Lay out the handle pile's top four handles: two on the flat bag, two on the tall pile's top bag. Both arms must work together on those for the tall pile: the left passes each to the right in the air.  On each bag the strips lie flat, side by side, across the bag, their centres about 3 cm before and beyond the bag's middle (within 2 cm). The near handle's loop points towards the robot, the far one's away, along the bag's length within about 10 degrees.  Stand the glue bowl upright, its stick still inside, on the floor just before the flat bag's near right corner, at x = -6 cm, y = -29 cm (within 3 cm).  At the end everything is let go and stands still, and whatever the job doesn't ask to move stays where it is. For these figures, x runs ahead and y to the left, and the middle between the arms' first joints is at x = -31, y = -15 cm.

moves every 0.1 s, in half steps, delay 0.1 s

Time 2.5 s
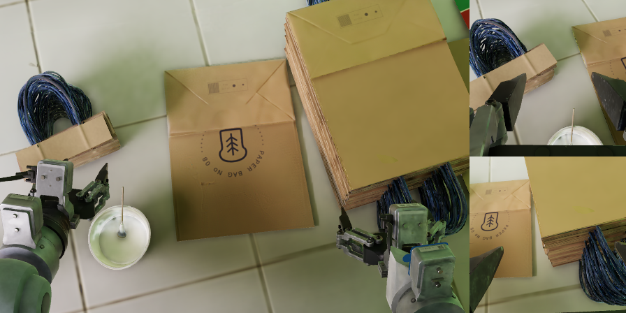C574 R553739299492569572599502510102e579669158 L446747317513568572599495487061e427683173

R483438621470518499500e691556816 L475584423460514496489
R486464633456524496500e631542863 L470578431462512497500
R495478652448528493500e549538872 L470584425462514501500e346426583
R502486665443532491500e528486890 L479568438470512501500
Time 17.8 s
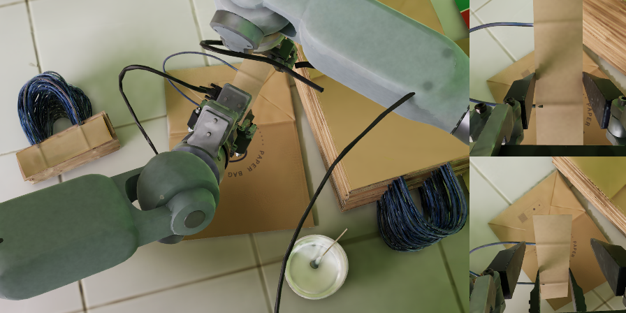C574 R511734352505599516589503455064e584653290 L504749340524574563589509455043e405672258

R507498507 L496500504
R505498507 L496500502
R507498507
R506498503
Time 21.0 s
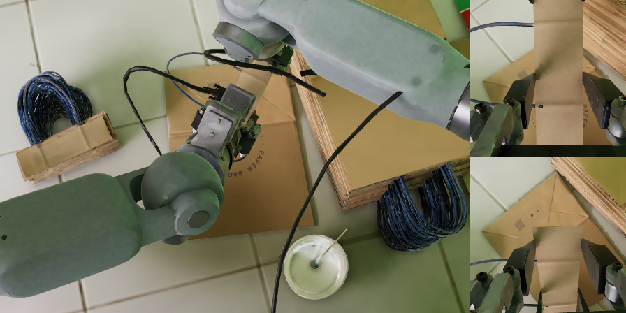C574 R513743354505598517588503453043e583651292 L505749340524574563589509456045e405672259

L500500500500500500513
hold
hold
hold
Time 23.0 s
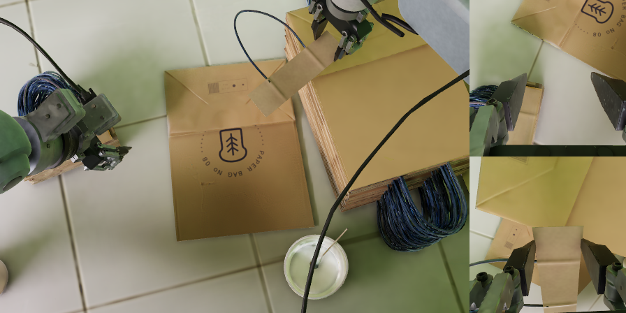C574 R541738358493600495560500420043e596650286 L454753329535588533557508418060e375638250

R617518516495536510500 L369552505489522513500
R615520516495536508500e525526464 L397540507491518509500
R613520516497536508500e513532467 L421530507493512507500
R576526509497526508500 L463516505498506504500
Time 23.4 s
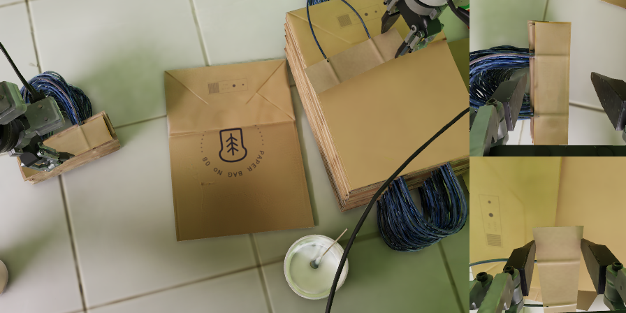C574 R565741361487599495538500408043e603652280 L433761330533592521543505410060e374634251

R553532509498516504500 L486508503
R518536506500508504500
R500538502e476528498
R492532501e474528498
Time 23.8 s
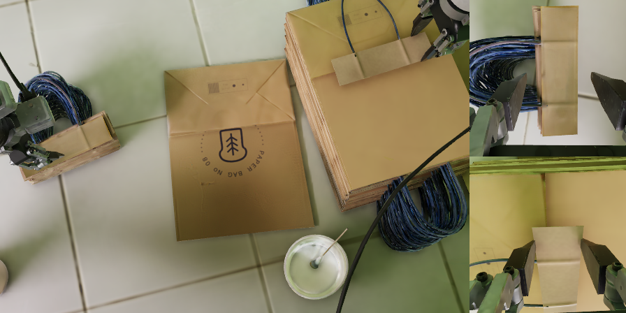C574 R576748362485599496528500404044e603655278 L429762330532592520542506409060e375634252

R486522501
R496510504500500500514
R496502504500500500514
R492498503502500502511
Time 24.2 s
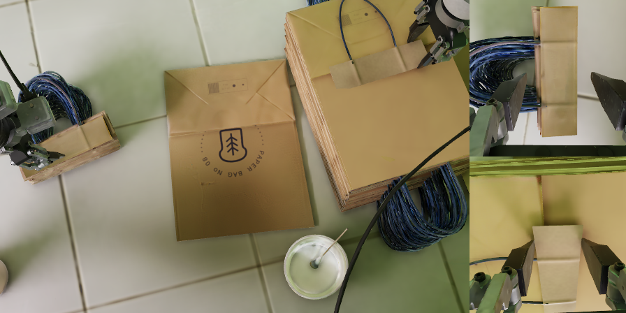C574 R576752361484599495528499404050e600659277 L430762330532592520541505409060e375635252

R493496505
R496498504
R496498504
R498498502
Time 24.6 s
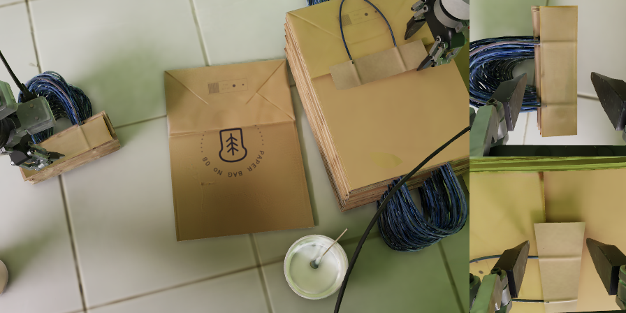C574 R575752362483599495528500404056e600659277 L430763330532593520541505409060e375635252

hold
hold
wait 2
R500488502 L498508498502500502500
R500474502 L494518495506500503500
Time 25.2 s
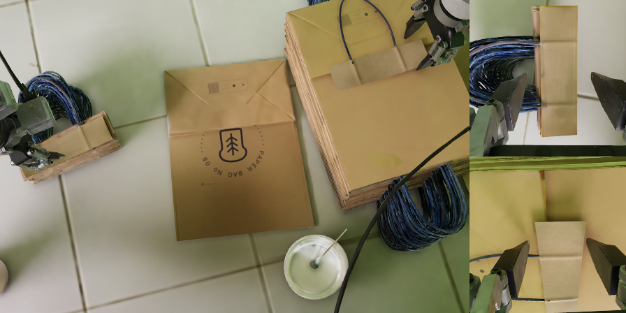C574 R575751362483598496528500404056e601658277 L429763330532593521541506409060e375635252

R494452499 L495532490508502505500
R488438499 L493542485510502505500
R470432499e504498496 L499538488506500503500
R456432496e502498500 L499532492
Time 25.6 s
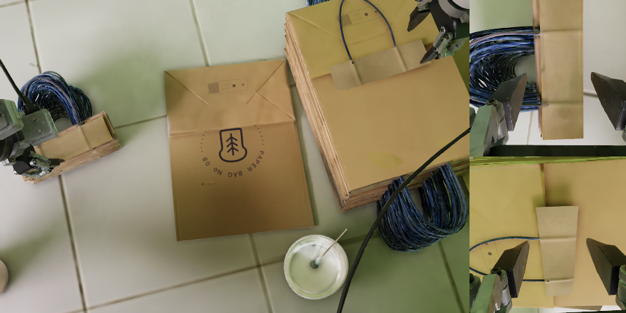C574 R574742361484599495527500404056e603656277 L428769329529592526540513409060e375637251

R454446496 L498518502
R466460495 L496512504
R488480497 L498506502
R498494498
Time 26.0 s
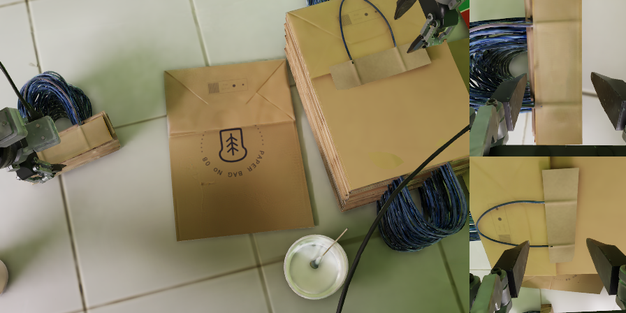C574 R566732361483598496528501404056e605655277 L428773329529592527541513410060e376639252

hold
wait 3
L500500500502500500495
L500500500502500500495
L500500498500500500492
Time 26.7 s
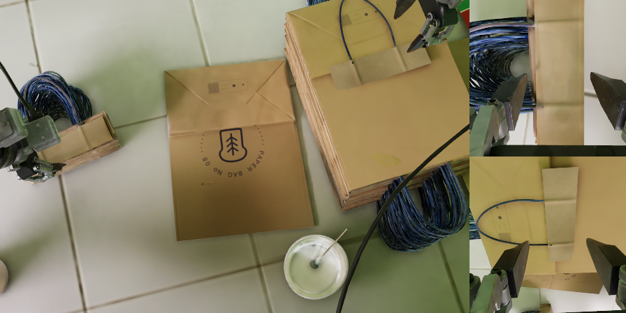C574 R566732361483598496528501404056e605654277 L428773329529592527541514410058e376639252

L500500498500500500492
L500500500500500500492
L500500500500500500492
L500500500500500500492
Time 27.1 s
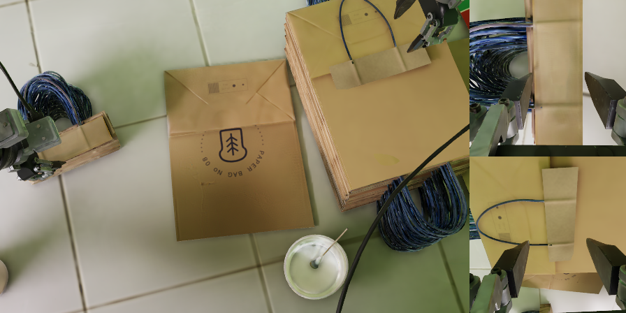C574 R566732361483598496528501404056e605654277 L428773329529592527541514410048e376639252

L500500500500500500492
L500500500500500500492
L500500500500500500495
L500488500500500500495
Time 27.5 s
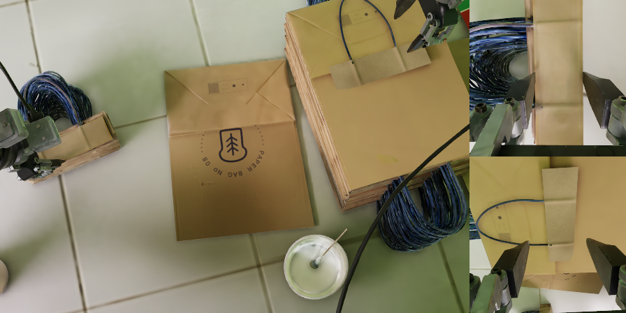C574 R566732361483598496528501404056e605654277 L428773329529592527541514410043e376639252

L500478500500500500506
L504464502
L510454505
L547462512500508500500
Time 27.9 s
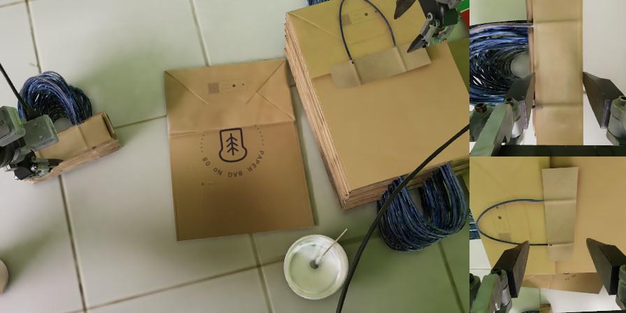C574 R566732361483598496528501404056e605654277 L428769328528592527541513410044e375637252

L581476517498516498500
L614490522496520496500
L620498525496520500500
L622502527496522500500e555540559
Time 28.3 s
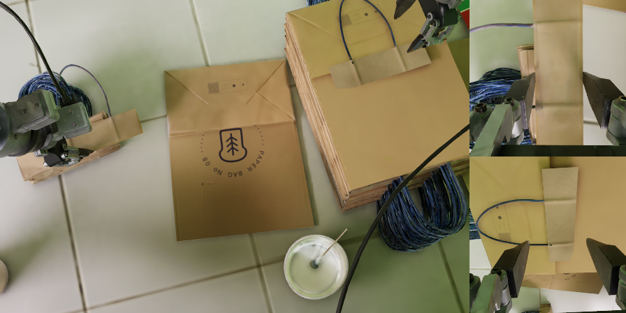C574 R566732361483598496528501404056e605654277 L445765331532592521531511406044e379638258

L620500527496522500500e559540557
L618504528496518498500
L618506526496518498500
L602524529498514500500
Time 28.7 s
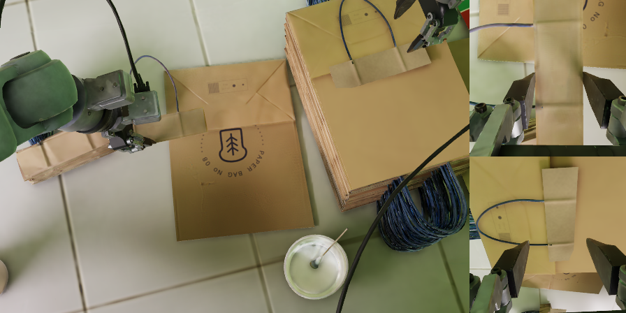C574 R566732361483598496528501404056e605654277 L471765335536592513516507402044e392646270

L588544526498508502500
L573568518
L567580514
L549580512
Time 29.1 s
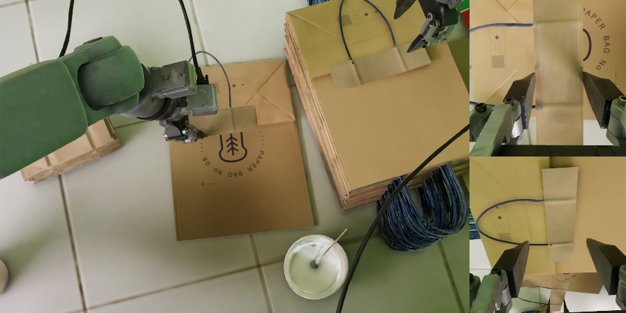C574 R566732361483598496528501404056e605654277 L491774340537592509510506401044e409654280

L539574511
L515562511
L501552506e537534489
L492538505e521526488
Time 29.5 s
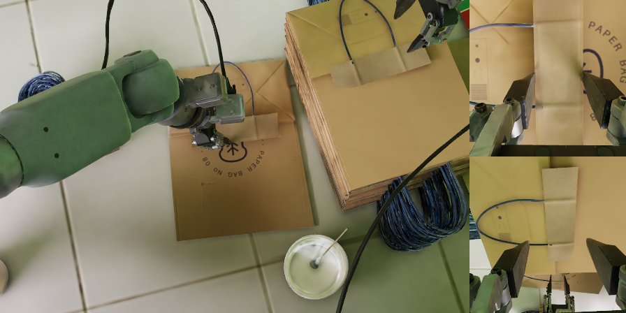C574 R566732361483598496528501404057e605654277 L499787341537593509510506401044e422662282

L496526502
L500512504
L500504504
hold
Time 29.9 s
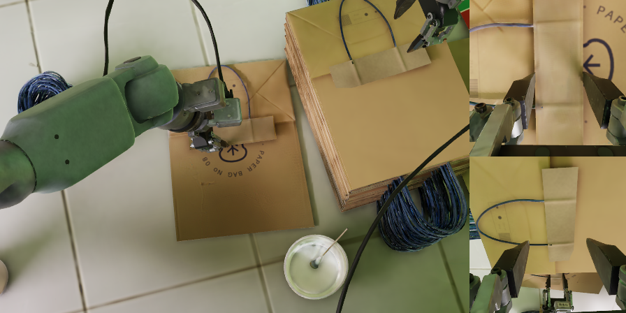C574 R566732361483598496528501404057e605654277 L498792342536593509511506401044e425665280

hold
hold
L502500502500500500519
L502500500500500500519
L500498500500500500514
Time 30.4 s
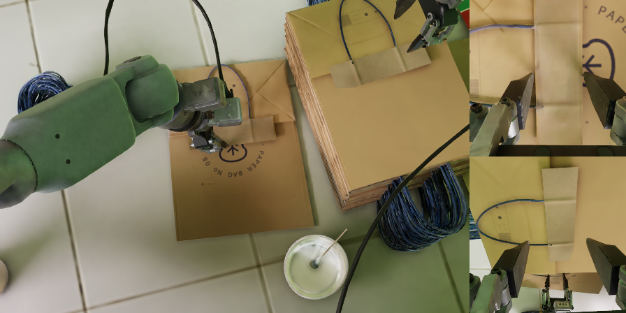C574 R566732361483598496528501404057e605654277 L498792342536593509511506401048e425665280

hold
hold
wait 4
L498486500
L498472500
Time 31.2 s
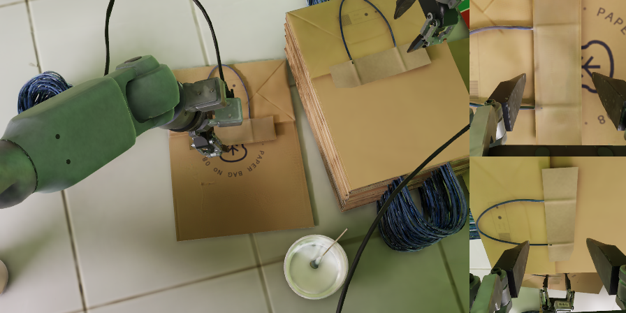C574 R566732361483598496528501404057e605654277 L498792342536593509511506401062e425665280

L492444501
L482426498
L457408492
L439402485
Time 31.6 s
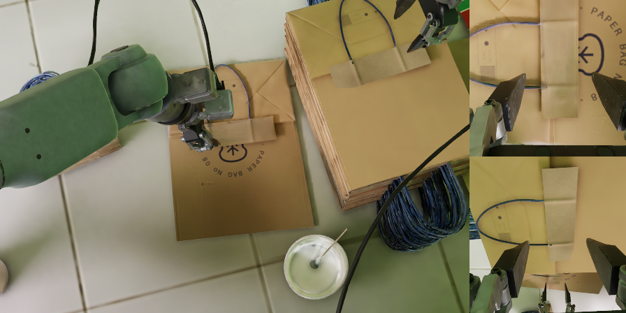C574 R566732361483598496528501404057e605654277 L493781341535593510511506401062e415659279

L419414481502498498500
L413430480504494498500
L398462475504488498500
L388484474504482498500
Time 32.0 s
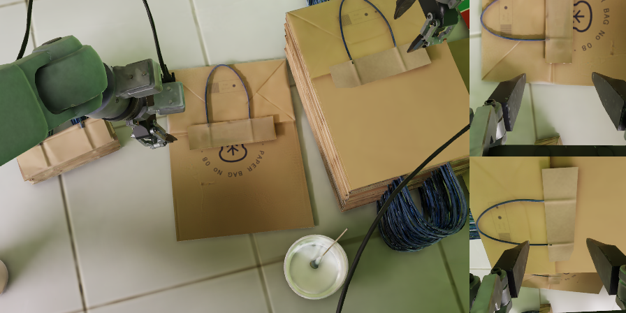C574 R566732361483598496528501404057e605654277 L477766339535593512514507401062e397649274

L378498471504478500500e427488415
L378500469504478500500e435488414
L382500472506478501500
L382500475506480501500
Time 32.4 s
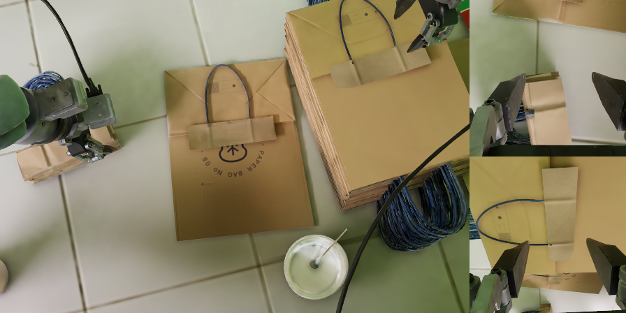C574 R566732361483598496528501404057e605654277 L448764334531592522530512406062e381644256

L408500478504484500500
L429500484502488500500
L473500492
L492500497
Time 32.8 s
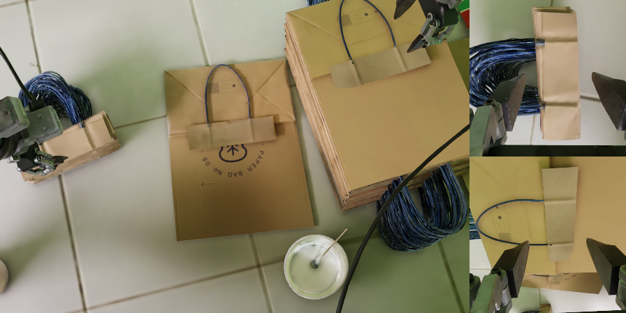C574 R566732361483598496528501404057e605654277 L430764330528592527540515409062e374640246

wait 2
L504500500
L504500500
hold
L498510498504498500500
L496520498506498503500
L493534489508498505500
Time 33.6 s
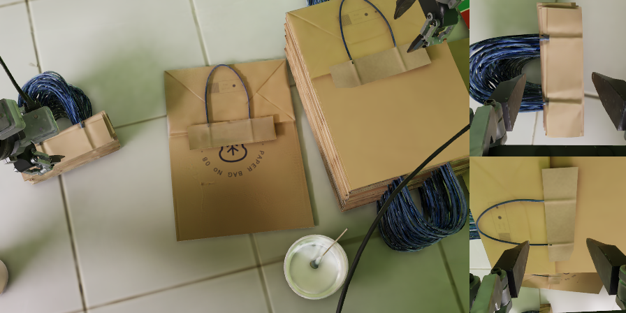C574 R566732361483598496528501404057e605654277 L429765330528591530541517410062e374640245

L491542491512498505500
L493542487506500505500
L493536489
L496522502
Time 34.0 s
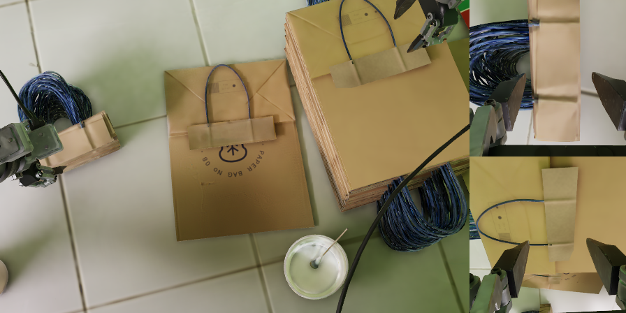C574 R566732361483598496528501404057e605654277 L428772329525590535541523412062e374643244

L494516499
L496510500
L496506500
hold
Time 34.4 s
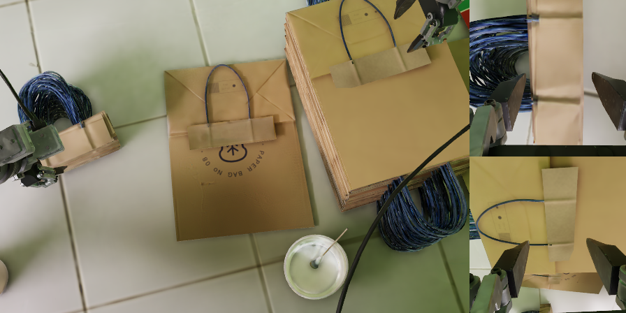C574 R566732361483598496528501404057e605654277 L427774329525590535541523412062e375644245

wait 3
L500500500502500500495
L500500500502500500495
L500500498500500500492
L502498498500500500492
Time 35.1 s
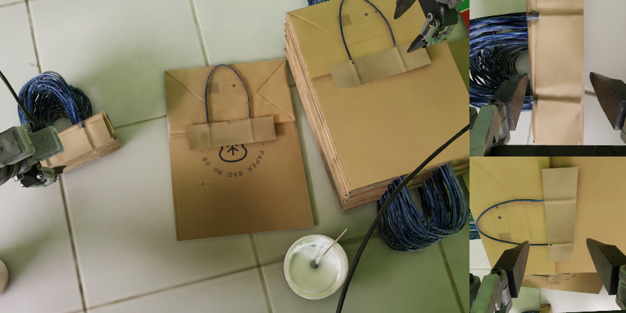C574 R566732361483598496528501404057e605654277 L427775329524590536541524412058e375644245

L500498500500500500492
L500500500500500500492
L498500500500500500492
L498500500500500500492
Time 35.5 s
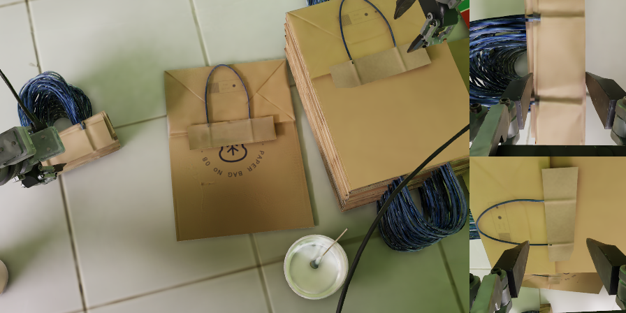C574 R566732361483598496528501404057e605654277 L427775329525590535541523412048e375644245

L498500500500500500492
L498500500500500500495
L500490500500500500495
L500480500500500500506
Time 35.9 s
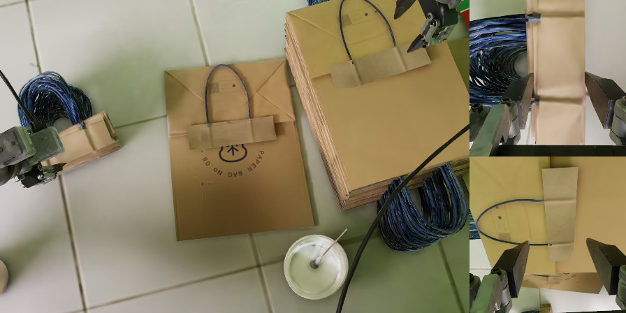C574 R566732361483598496528501404057e605654277 L427775329525590535541523412047e375644245

L506462503
L512450505500498498500
L547452510503490494500
L579460513505484490500
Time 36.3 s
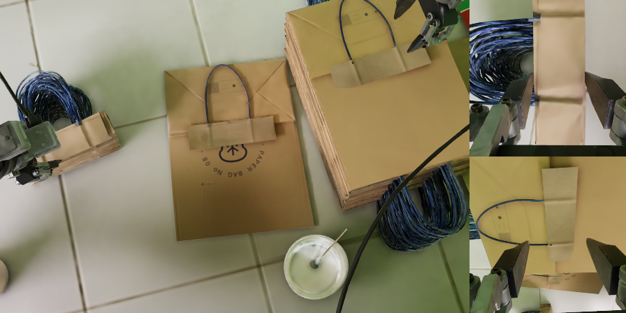C574 R566732361483598496528501404057e605654277 L427769329524590535542523412047e373641243

R478502496502490496509 L617468512505480484500
R458502494505482494509 L629472513506476482500
R421504489509468491507 L635472512506478482500
R399506487513458487500 L633472512506478482500
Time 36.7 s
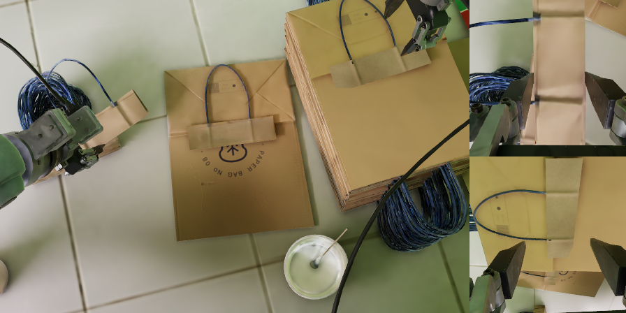C574 R561732360487599497536502407064e603655278 L448761333525586544559522423047e377647245

R381506483513452487500 L631472512508476483500e545570508
R383506482513452487500 L631472512506476482500e553576509
R387504486515454487500 L632474510504476482500
R387502486515454487500e461484535 L629472513506474482500
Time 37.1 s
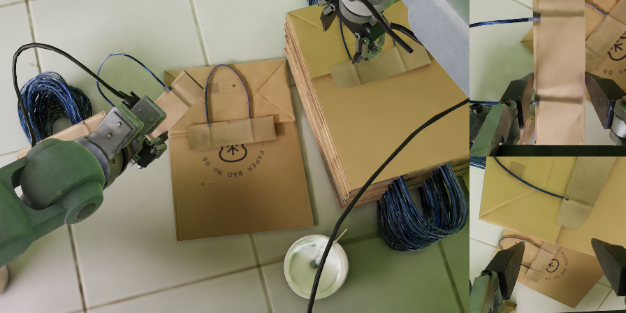C574 R540734357497600504564504423065e596657282 L474756336526581553575518436047e386661247

R387502484513454487500e458476540 L628474511506474482500
R393502485513454485500 L624476511506476482500e584562524
R413504488511464489500 L595480510505482486500e568538528
R435504490509474493500 L567488510503486492500
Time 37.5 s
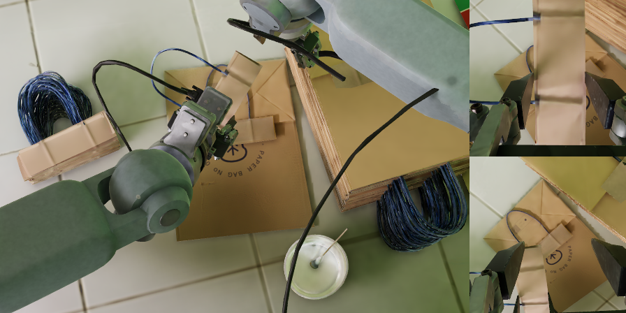C574 R518734354504599513585504447065e588654288 L499750339525575561587511452047e401675250

R472500500504486496500e488478519 L534496505500492496500
R488498499e499476514 L514500499
R501496506 L496502502
hold
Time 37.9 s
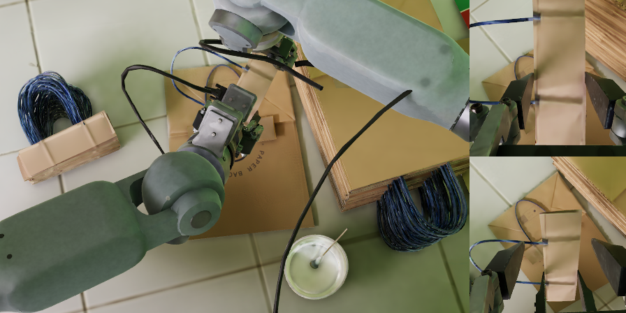C574 R512734353505599516589503455065e584652291 L505749340524574563589509455047e407678252

hold
hold
hold
R504512502
R506526505
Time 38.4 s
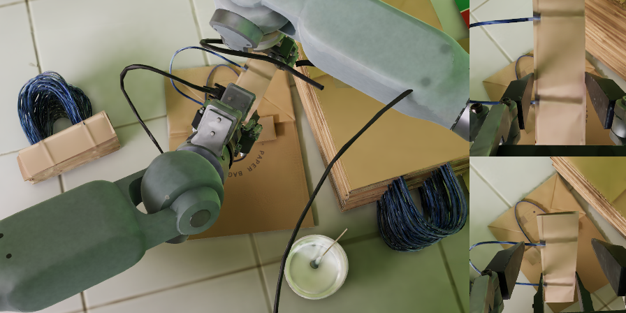C574 R512735353505599516589503455065e584652291 L505749340524574563589509456047e407678252

R510540505
R510544505e497488508
R506534503e497480512
R509520507
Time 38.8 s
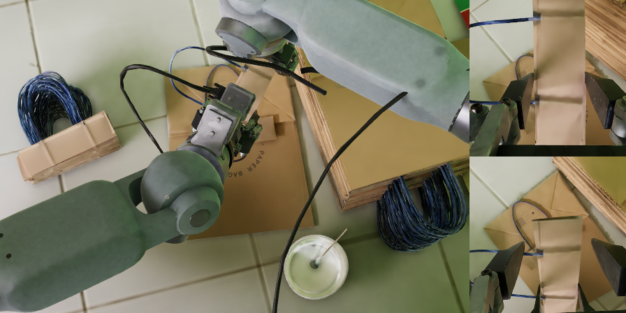C574 R513742354504599516589503455065e584652291 L505749340524574563589509456047e407678252

R504508504500500498494
R500504500500500500494
R498500498500500500488
R498500500500500500488
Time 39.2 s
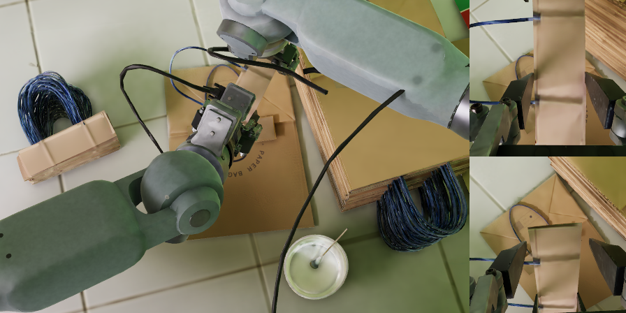C574 R514744355505598517589503454060e583651292 L505749340524574563589509456047e407678252

R500500498500500500488
R500500498500498500488
R500500500500498500488
R500500500500500500488
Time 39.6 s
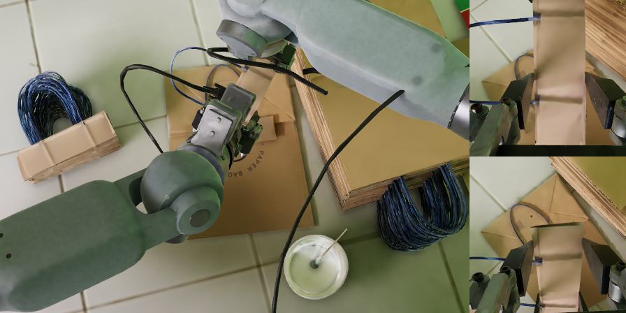C574 R514744355505598517589503455047e583651292 L505749340524574562589508456047e407678252

R500500500500500500494
R500500500500500500494
R502500500500500500494
R500500500500500500504
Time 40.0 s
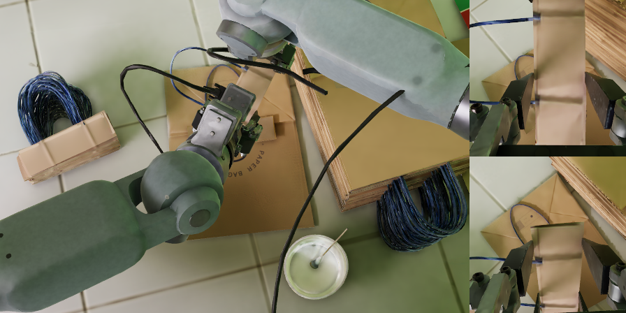C574 R514744355505598517589503455047e583651292 L505749340524574562589508456047e407678252

R500500500
R502500500
R500500500 L500500500500500500516
L500500500500500500516
R502500500 L502500498500500500512
R500500500
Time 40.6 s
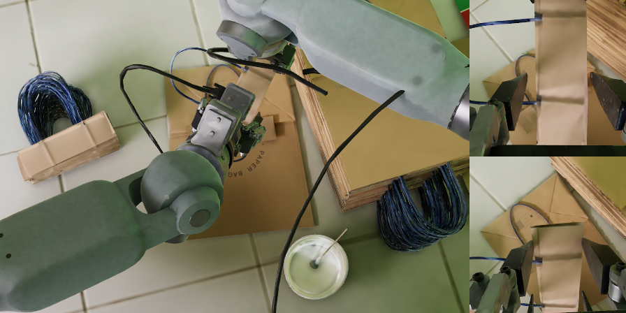C574 R514744355505598517589503455047e583651292 L505749340524574563589509456060e407678252

hold
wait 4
L497488490
L494476479
L475468470496504504500
